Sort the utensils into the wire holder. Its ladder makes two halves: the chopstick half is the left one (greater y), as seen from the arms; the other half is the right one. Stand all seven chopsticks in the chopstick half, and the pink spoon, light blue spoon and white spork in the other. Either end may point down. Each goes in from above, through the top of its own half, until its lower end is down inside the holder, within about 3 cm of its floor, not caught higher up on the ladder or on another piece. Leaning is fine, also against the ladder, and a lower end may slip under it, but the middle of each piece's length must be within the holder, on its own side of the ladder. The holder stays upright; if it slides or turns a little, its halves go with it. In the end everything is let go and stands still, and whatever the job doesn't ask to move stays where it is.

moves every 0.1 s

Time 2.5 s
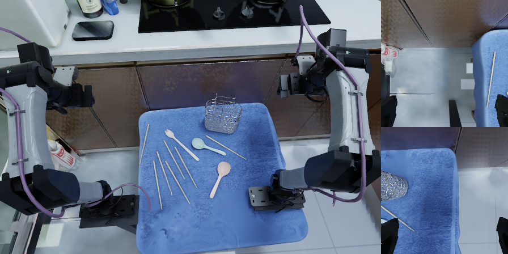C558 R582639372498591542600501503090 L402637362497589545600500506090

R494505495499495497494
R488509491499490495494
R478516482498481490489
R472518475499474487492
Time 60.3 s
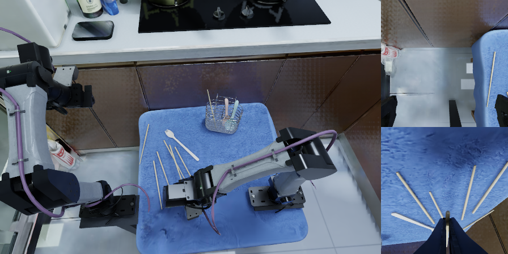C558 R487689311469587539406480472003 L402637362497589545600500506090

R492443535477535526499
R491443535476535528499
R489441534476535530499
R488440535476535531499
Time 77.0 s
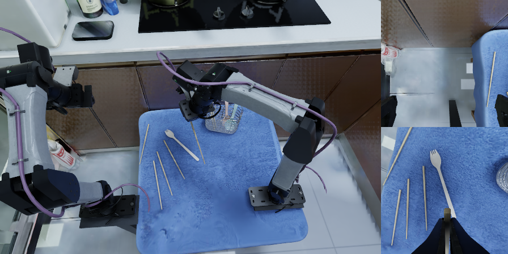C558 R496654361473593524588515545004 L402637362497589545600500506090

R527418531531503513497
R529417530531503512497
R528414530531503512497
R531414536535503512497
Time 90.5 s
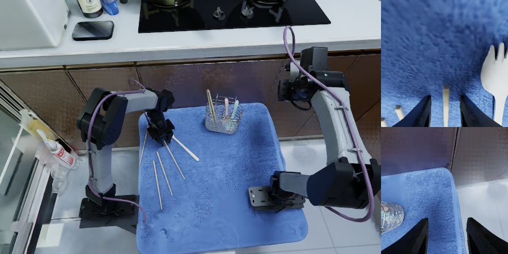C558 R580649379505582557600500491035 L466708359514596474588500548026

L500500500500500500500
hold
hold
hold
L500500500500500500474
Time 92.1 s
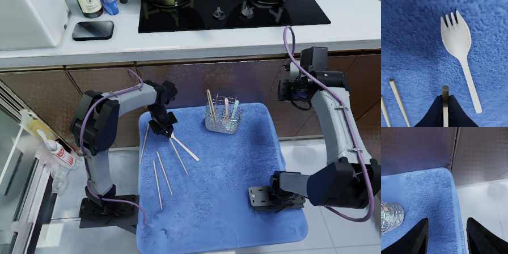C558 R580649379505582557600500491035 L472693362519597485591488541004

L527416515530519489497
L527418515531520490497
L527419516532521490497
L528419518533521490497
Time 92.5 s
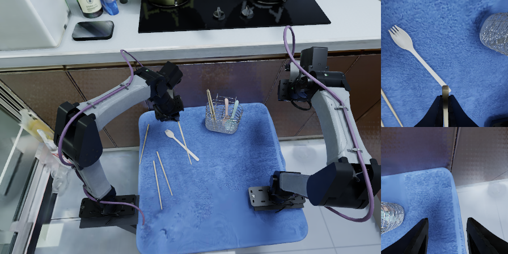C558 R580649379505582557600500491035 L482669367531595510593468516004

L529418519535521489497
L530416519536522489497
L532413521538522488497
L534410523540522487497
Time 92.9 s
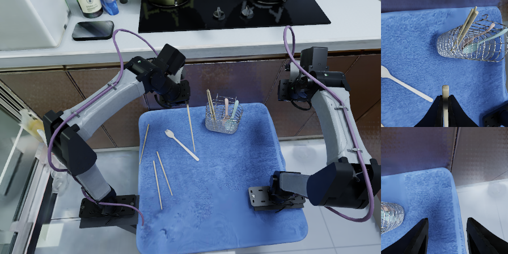C558 R580649379505582557600500491035 L492647371545584530590458484004

L536408523541522486497
L537406523543522486497
L540412526545522486497
L542422529547523486497
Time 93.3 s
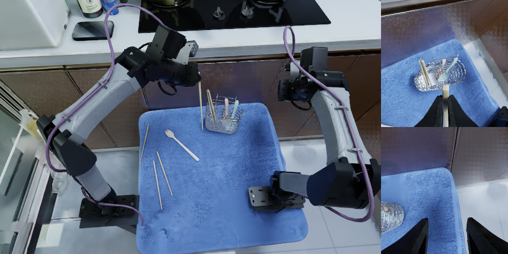C558 R580649379505582557600500491035 L501627377559567544580459455004

L541447531545521489497
L540465532543519491497
L535484529537515493497
L529493525531512495497
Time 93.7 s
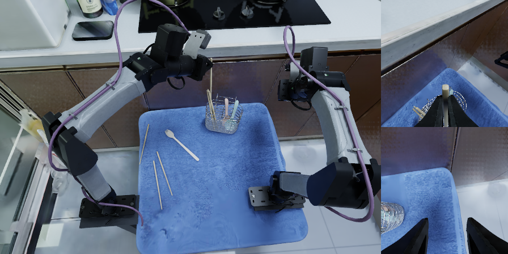C558 R580649379505582557600500491035 L512620385572545552566477429004

L520488518523508495497
L513480512518505494497
L508476507514503494497
L505481505510502495497
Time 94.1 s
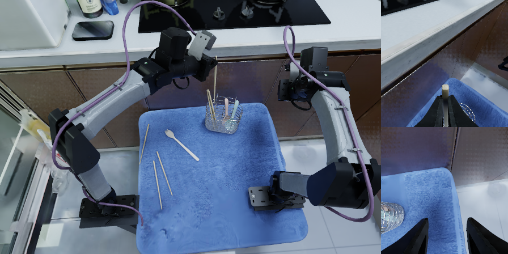C558 R580649379505582557600500491035 L515619388575538554563484424004

L503485504508502496497
L503487504507501496497
L502488504506501496497
L502489503506501497497
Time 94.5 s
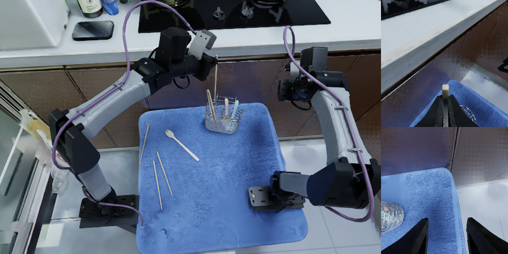C558 R580649379505582557600500491035 L515619388576537554562485423004

L502489503506501497497
L502489503506501497497
L502489503506501497497
L502489503506501497497
L502489503506501497497
L502490503505501497497
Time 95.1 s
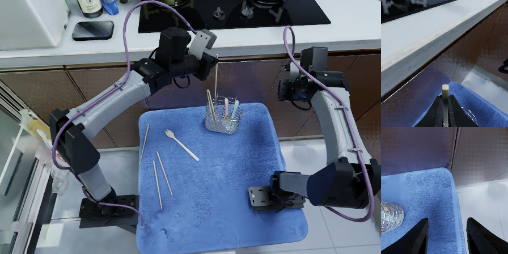C558 R580649379505582557600500491035 L516618389576535555562486423004

L501491502504501497497
L501493501502501498497
L500496500
L500496499
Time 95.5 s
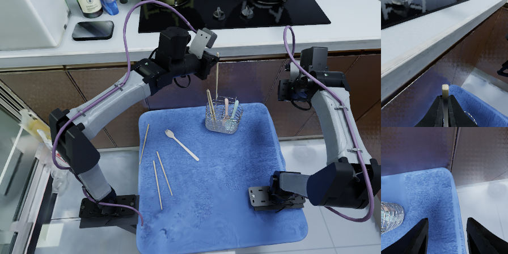C558 R580649379505582557600500491035 L516617389577533555561487422004

L500496499
L500496499
L500496499
L500496500
L500496500
L500496500
L500496500
L500505500
L499514500
L500527500
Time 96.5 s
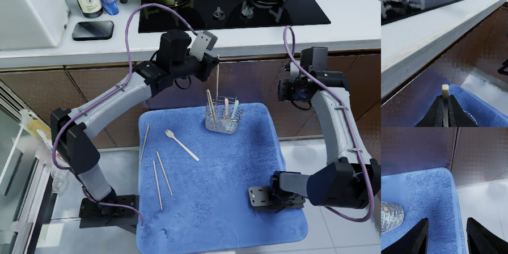C558 R580649379505582557600500491035 L517621389577534554561487422004

L501531498501500501497
L504532498501500500497
L506532498502500500497
L508538498501500501497
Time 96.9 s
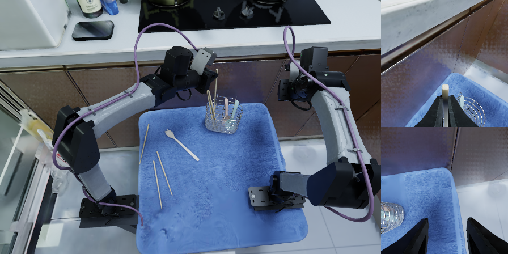C558 R580649379505582557600500491035 L517636388576538552561486422004

L510545498500500502497
L511550499
L510556501500499502497
L507549501
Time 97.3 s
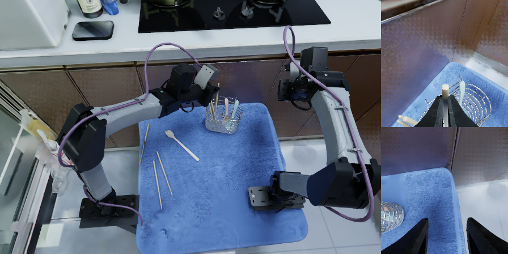C558 R580649379505582557600500491035 L520652386576541550559486421004

L505537502
L504517503502498499518
L503505503502498498518
L502502503502499499514
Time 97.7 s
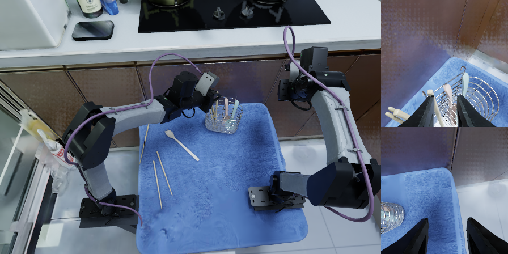C558 R580649379505582557600500491035 L520657386576540551559487421020

L501504502
L500507501
L500509501
L500509501
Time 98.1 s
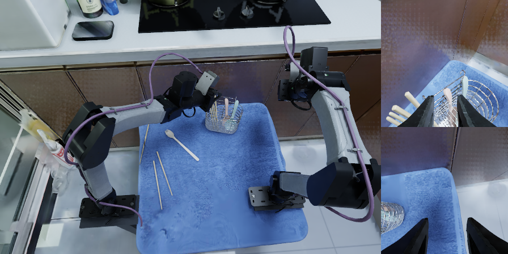C558 R580649379505582557600500491035 L521656387577538551559487420021

L499509501
L499510501
L499510500
L499510501
L499510501498498502500
L499510501499498502500
L499510501498498502500
L500510500
L500510500
L500510500
L500510500
L500510500
L499510500
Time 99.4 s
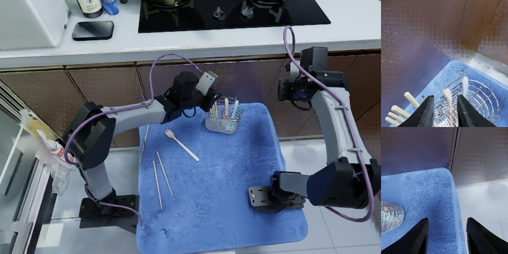C558 R580649379505582557600500491035 L521656387577538552560488421021

L499509500
L499507500
L499505500
L499505500
L499505500
L499505500
L499505500
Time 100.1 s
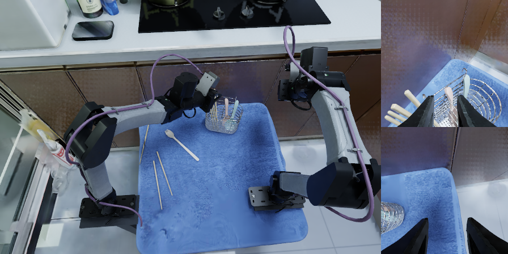C558 R580649379505582557600500491035 L521657387576539552560488421021

L499504499
L499503499
L499503499
L499502499
L495494497
L491485494
L478476488492496502500
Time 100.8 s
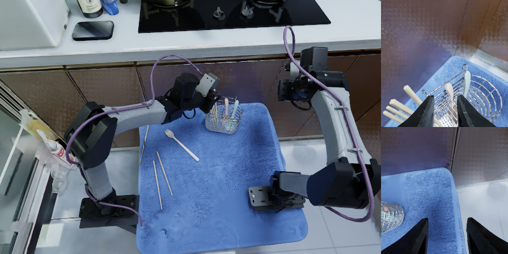C558 R580649379505582557600500491035 L520659386575542551561487422021

L466464482486493503500
L452465475477488505500
L444474471471484506500
L439503471464480509500
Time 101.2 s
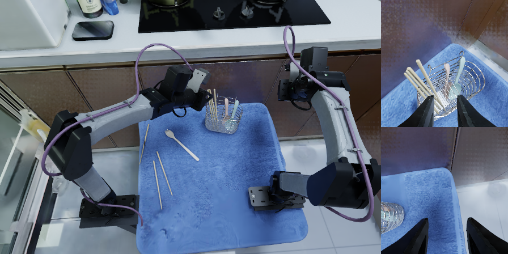C558 R580649379505582557600500491035 L509651379568555548569474432021

L437532469459479512500
L440550467456478514500
L442554466456478514500
L445554464457478513500
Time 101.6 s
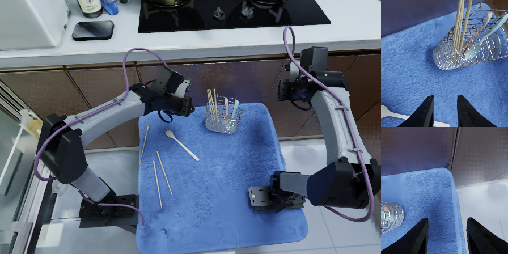C558 R580649379505582557600500491035 L493664372551579534585462462021

L447557463456478513500
L448561461455479513505
L449562459454479514505
L450558456455479514500
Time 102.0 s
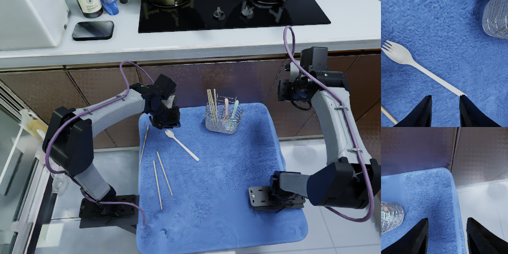C558 R580649379505582557600500491035 L478683364535593508594466497025

L451553455456479513500
L457544457459481512500
L461536459463483511500
L471524466470486508500
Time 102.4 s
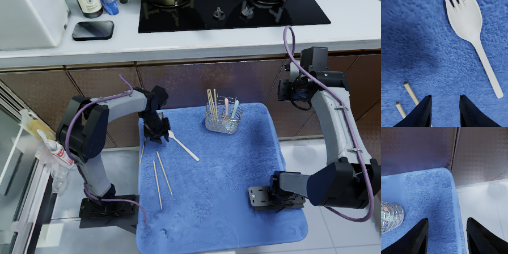C558 R580649379505582557600500491035 L465699355525595480595481525025

L477516469475489506500
L485506476482493504500
L491500480487496503500
L494496483490497502500
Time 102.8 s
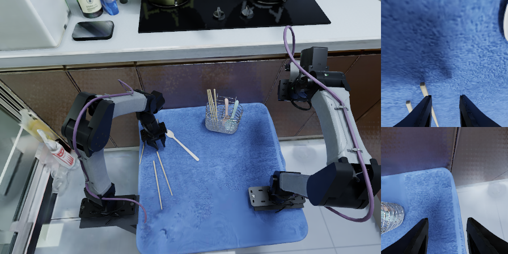C558 R580649379505582557600500491035 L462703352523593471593487533025

L495494484491498501500
L495495484492498501500
L494495485492498501500
L494495485492498502500
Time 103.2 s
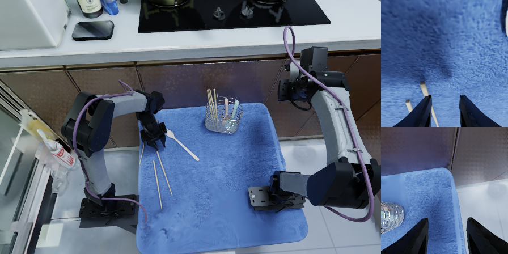C558 R580649379505582557600500491035 L462703352524592470593487534025

L494494486492498502500
L494494486492498502500
L494494486493498502500
L494495486493498501500
L494495486493498501500
L495495486493499501500
L495494487493499501500
L495494488493499501500
L495494488493499501500
L495494488493499501500
L495494488493499501500
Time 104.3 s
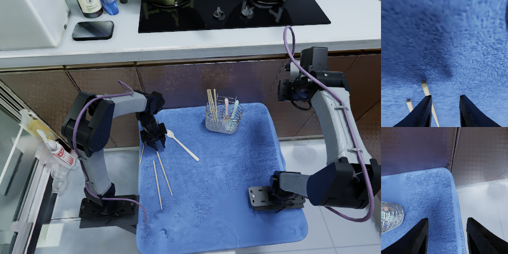C558 R580649379505582557600500491035 L462703351524592469593488534025

L495494488493499501500
L496494489494499501500
L497495492495499501500
L498496495
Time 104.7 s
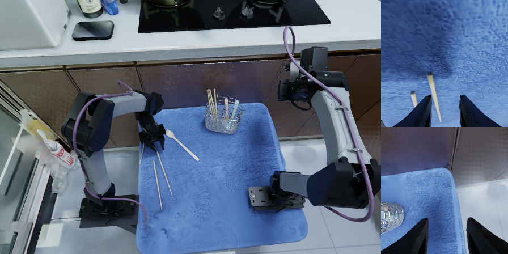C558 R580649379505582557600500491035 L461702349523591466593490535025

L499497497
L499497498
L500497499
L500497499
L499500497498499501500
L498502496497499502500
L497504495496499503500
L496506493494498503500
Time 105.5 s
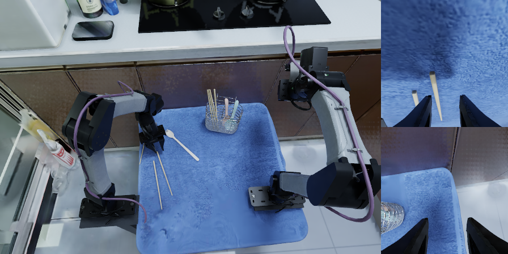C558 R580649379505582557600500491035 L461703348523590464593491536025

L496506492494498504500
L496505492494498504500
L496505492494498504500
L496506493494499503500
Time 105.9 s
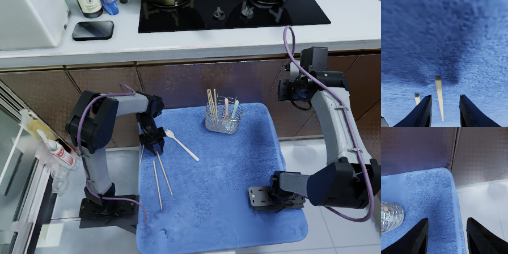C558 R580649379505582557600500491035 L460705347521589459593495537025

L497505493495499503500
L497505494495499503500
L497505494495499503500
L497505494495499503500
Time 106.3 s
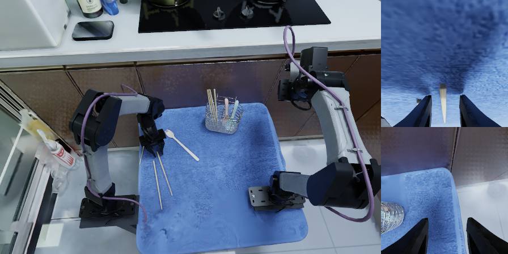C558 R580649379505582557600500491035 L459707345519588456593498537025

L497505493495499503500
L497505493495499503500
L500500500500500500500
hold
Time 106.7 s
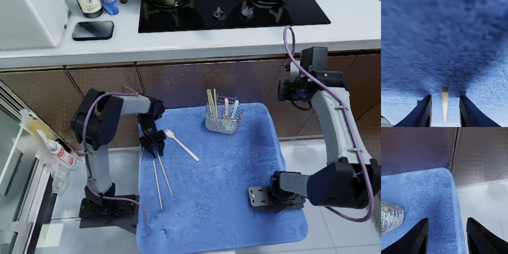C558 R580649379505582557600500491035 L459708345519587454593499538025

hold
hold
L500500501500500500475
L500500501500500500475
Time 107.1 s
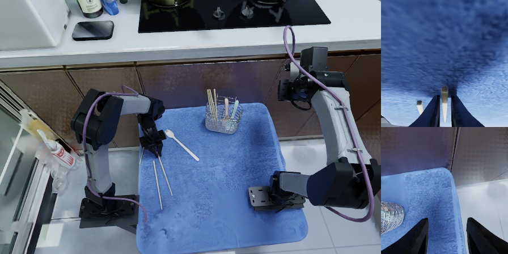C558 R580649379505582557600500491035 L459708345520587454593499538007

L499500500500500500491
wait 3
L500490500
L500479500
L507461505506504498497
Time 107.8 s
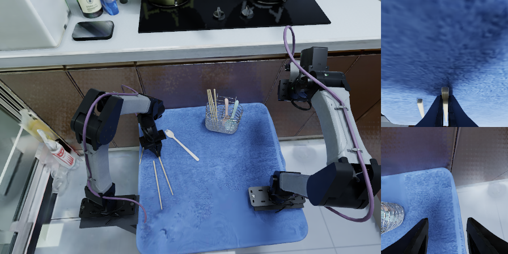C558 R580649379505582557600500491035 L459707345520587454593499538004

L513445510512507496497
L523429517520511492497
L529421518524515490497
L532421520527518490497
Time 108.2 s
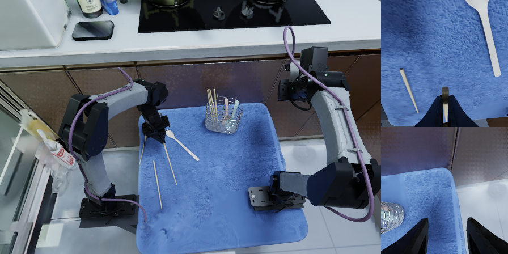C558 R580649379505582557600500491035 L468687353525593472595483527004

L532422521528518490497
L532424522530519489497
L533423523531519489497
L534422523533519488497
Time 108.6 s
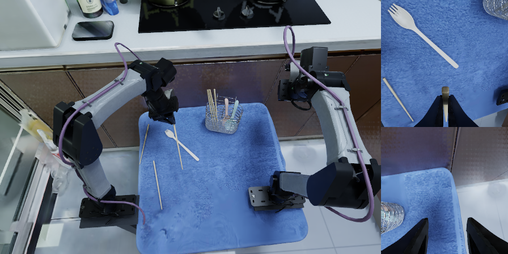C558 R580649379505582557600500491035 L479664361533594495594467502004

L535420524534519488497
L536419524535519488497
L537417526536519487497
L539420527536519487497
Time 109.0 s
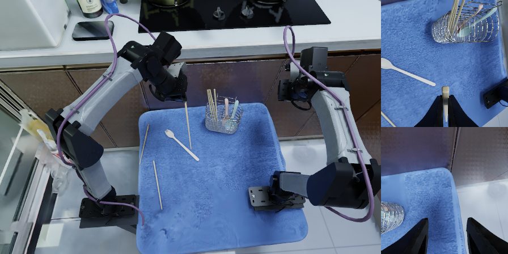C558 R580649379505582557600500491035 L491639368547586518587459473004

L541425529536519488497
L546435534538520489497
L551439538541521489497
L551455540541521491497
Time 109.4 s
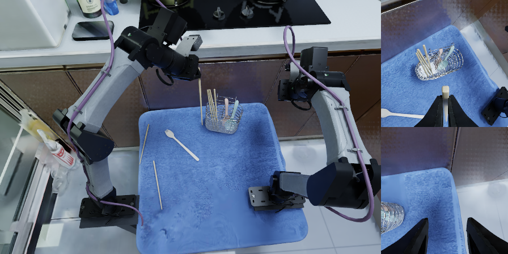C558 R580649379505582557600500491035 L503621377560573533575464444004

L551467541540520492497
L543482536535516494497
L538489532531513495497
L527489522523508496497
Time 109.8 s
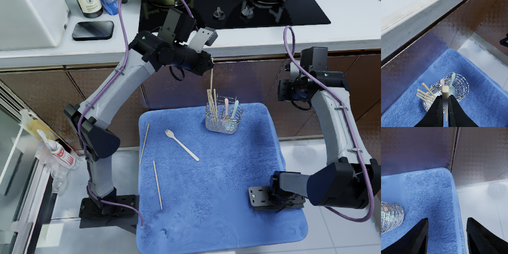C558 R580649379505582557600500491035 L512621386566563540564479426004

L520483515518505495497
L514480510514503494497
L511482507511502495497
L509484505509501495497
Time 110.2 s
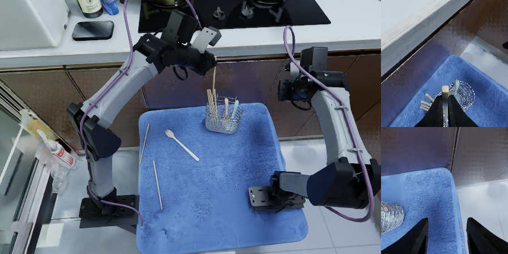C558 R580649379505582557600500491035 L514621389568560543562484423004

L509482504508501495497
L509482504508501495497
L508482503508501495497
L508482503508501495497
L508482503508501495497
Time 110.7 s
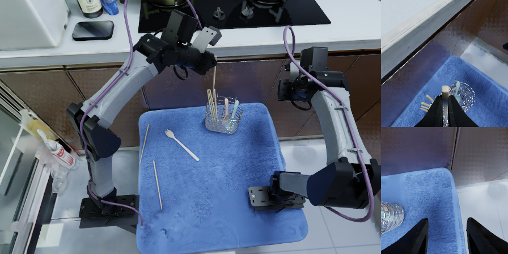C558 R580649379505582557600500491035 L515621389568559543562485423004

L508483503507501495497
L508483503507501495497
L507484503507501496497
L506485503506501496497
